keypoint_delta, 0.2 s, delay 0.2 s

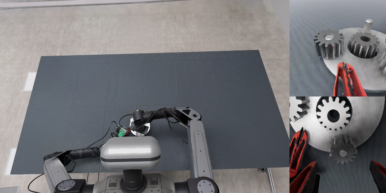R -51 1137 244, -4 99 -9, 95 1 -33, 61. L -107 1190 282, 66 31 68, 71 2 -70, 0. Camera 1205, -1 92 40, 100 1 0

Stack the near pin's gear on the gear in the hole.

R498528497505500498497500503 L497507497499507498498508498
